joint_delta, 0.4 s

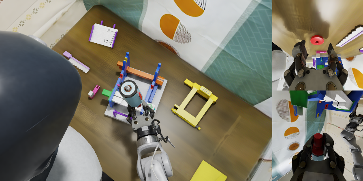R joints -93 -41 55 -123 108 0 -2, 352 -46 195, 67 72 -17, -74 65 -19, 26. L joints 22 -18 12 -109 -132 27 33, 289 281 37, 5 -26 -97, 98 17 1, 69. Camera 113 -203 1105, 28 19 -94, 55 -83 0

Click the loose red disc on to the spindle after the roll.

R500500500500500500500474 L514478506523509487488499
